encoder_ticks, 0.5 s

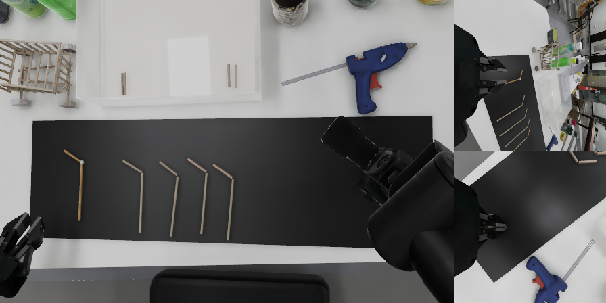R joints -57 -51 84 -83 -42 57 26, 444 -335 18, 7 8 -99, 77 -64 1, 4. L joints -18 81 -70 -124 71 0 31, 362 268 104, 71 -21 -67, -28 -96 0, 21. Camera 444 -207 862, 5 16 -99, -1 -99 -16
1396,1468,3009,1103,1575,2691,2346,4,1845,2975,1248,634,2858,2046,2405,21

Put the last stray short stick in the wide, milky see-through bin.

1384,1453,2983,1059,1536,2739,2319,0,1845,2975,1248,634,2858,2046,2405,21
